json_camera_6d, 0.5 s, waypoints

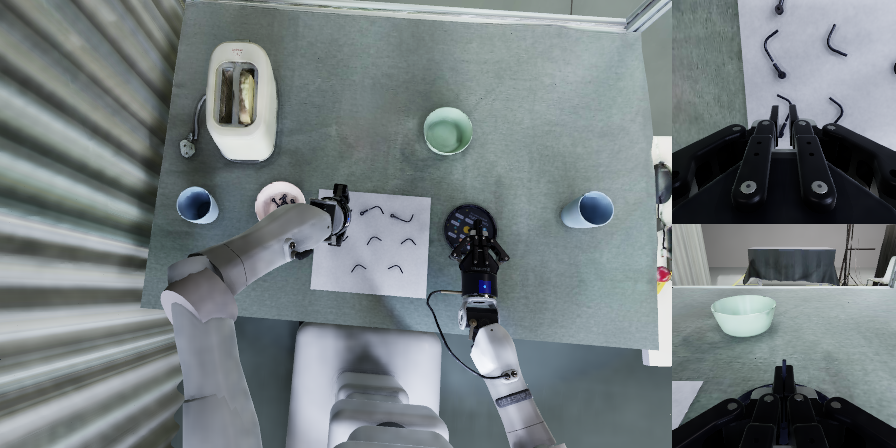R 319 3 999, 8 -95 32, 100 8 -2, 4. L 21 -22 995, 23 -5 97, -12 99 8, 12. Camera 1049, 0 -15 -99
{"right": {"position": [0.319, 0.003, 0.999], "rotation": [0.010, -0.317, -0.948, 0.997, 0.078, -0.016], "gripper": 0.004}, "left": {"position": [0.021, -0.022, 0.995], "rotation": [0.967, 0.132, -0.219, -0.117, 0.990, 0.081], "gripper": 0.012}}

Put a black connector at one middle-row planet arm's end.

{"right": {"position": [0.319, 0.003, 0.999], "rotation": [0.009, -0.315, -0.949, 0.997, 0.078, -0.017], "gripper": 0.000}, "left": {"position": [-0.123, -0.038, 0.986], "rotation": [0.910, -0.415, -0.009, 0.413, 0.908, -0.075], "gripper": 0.011}}
